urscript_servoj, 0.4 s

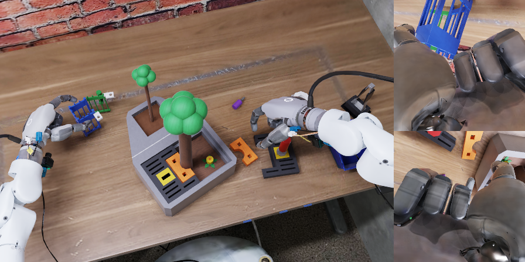R joints -73 -72 3 -136 -5 -27 29, 447 -204 149, -10 29 -95, -98 16 15, 38, tips -60 -141 231, -57 -189 232, -26 -148 133, -5 -150 127, 11 -158 120. L joints 31 42 35 -62 4 -19 2, 683 227 85, 22 -64 -74, 95 32 1, 73, tips -83 127 218, -83 213 217, -34 149 119, -15 153 120, 4 157 115. Camera 37 86 1112, 44 -13 -89, -29 -96 0
servoj([-1.2748, -1.2649, 0.0452, -2.3814, -0.0906, -0.4736, 0.4995]) # right
rq_move(153) # right
set_thumb([-0.060, -0.141, 0.231]) # right
set_index([-0.057, -0.189, 0.232]) # right
set_middle([-0.026, -0.148, 0.133]) # right
set_ring([-0.005, -0.150, 0.127]) # right
set_little([0.011, -0.158, 0.120]) # right
servoj([0.5389, 0.7302, 0.6115, -1.0868, 0.0720, -0.3238, 0.0290]) # left
rq_move(57) # left
set_thumb([-0.083, 0.127, 0.218]) # left
set_index([-0.083, 0.213, 0.217]) # left
set_middle([-0.034, 0.149, 0.119]) # left
set_ring([-0.015, 0.153, 0.120]) # left
set_little([0.004, 0.157, 0.115]) # left

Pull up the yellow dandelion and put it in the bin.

servoj([-0.5693, -0.8915, -0.9882, -2.4516, -0.7965, -1.1843, 0.7706]) # right
rq_move(146) # right
set_index([-0.057, -0.188, 0.232]) # right
rq_move(53) # left
set_thumb([-0.083, 0.128, 0.218]) # left
set_index([-0.083, 0.212, 0.218]) # left
